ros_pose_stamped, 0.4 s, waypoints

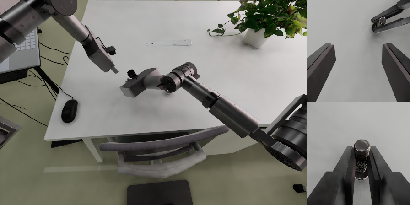R 646 148 44, 59 48 -65, 64 -77 0, 9. L 659 205 127, 16 -34 -93, -91 -42 0, 37. Camera 207 97 560, 52 -9 -85, -10 -99 5
right_pose: {position: {x: 0.6460, y: 0.1483, z: 0.0444}, orientation: {x: -0.854, y: -0.308, z: -0.396, w: 0.140}}
right_gripper: {position: 0.0091}
left_pose: {position: {x: 0.6586, y: 0.2049, z: 0.1272}, orientation: {x: 0.826, y: -0.530, z: 0.161, w: 0.103}}
left_gripper: {position: 0.0370}

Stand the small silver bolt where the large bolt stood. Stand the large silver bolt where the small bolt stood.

right_pose: {position: {x: 0.6461, y: 0.1483, z: 0.0416}, orientation: {x: -0.854, y: -0.308, z: -0.394, w: 0.143}}
right_gripper: {position: 0.0023}
left_pose: {position: {x: 0.6585, y: 0.2049, z: 0.1270}, orientation: {x: 0.826, y: -0.530, z: 0.161, w: 0.103}}
left_gripper: {position: 0.0373}
